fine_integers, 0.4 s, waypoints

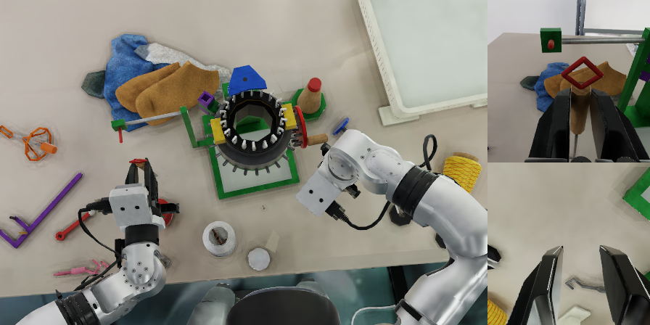R 282 -121 84, -1 1 -100, 69 72 0, 28. L 296 192 173, 98 6 -17, 7 -100 2, 14. Camera 90 39 927, 26 -1 -96, -4 -100 0
28164,-12131,8374,-11624,-29096,-68,2767,29569,19205,17310,-23762,-1023,-20107,1365

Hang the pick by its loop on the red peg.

28164,-12227,8313,-11683,-29025,-211,2878,30414,20864,17759,-23952,-1926,-18837,0
